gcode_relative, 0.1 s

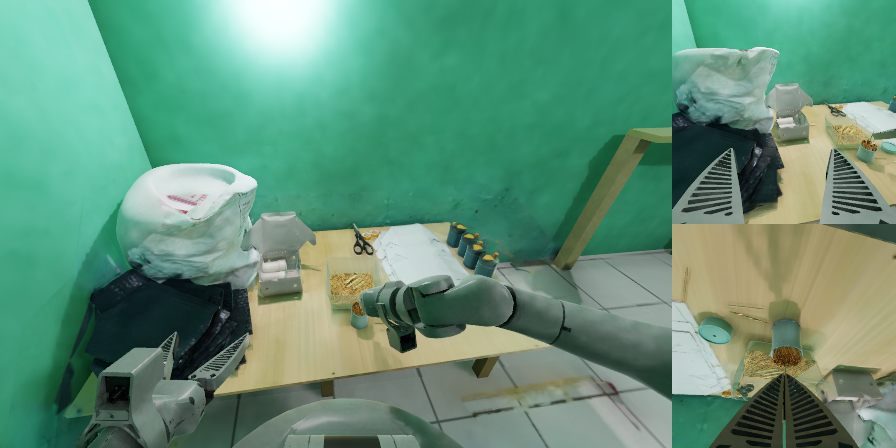R 544 -49 106, 67 24 -70, -35 94 0, 0. L 337 256 231, 93 -1 -37, -1 -100 0, 119. Base. Camera 37 27 678, 84 0 -54, 0 -100 0

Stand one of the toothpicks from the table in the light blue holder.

T1 G91 G1 X-0.5 Y0.2 Z-4.7
T2 G91 G1 X0.0 Y0.0 Z0.0 A0.0 B0.0 C0.0 S118.9
